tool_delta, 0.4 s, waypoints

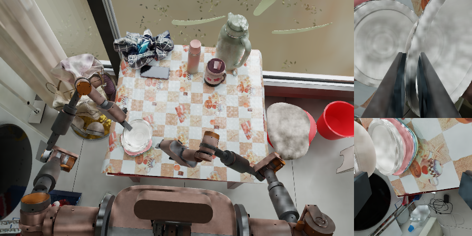R -37 1122 306, -50 82 29, 69 58 -43, 77. L -208 1145 426, 55 74 -38, 61 -67 -42, 9. Camera 1299, 1 92 38, 100 -1 0

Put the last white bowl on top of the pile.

R500500500500500500501 L496485505499500500499
